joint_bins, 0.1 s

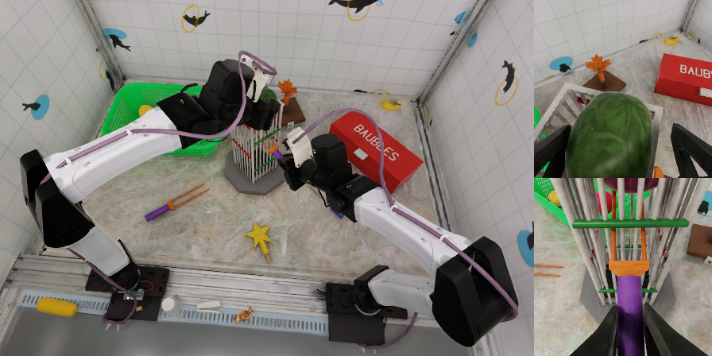R joints 35 69 41 -3 -9 -4, 295 -69 184, 61 60 -51, 70 -71 0, 18. L joints -47 93 89 -27 -15 -8, 366 -10 316, 77 -42 -49, -48 -87 -2, 72. Camera -156 -47 829, 52 2 -85, 8 -100 2

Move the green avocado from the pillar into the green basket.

128 128 128 128 128 128 0 128 128 128 128 128 128 167
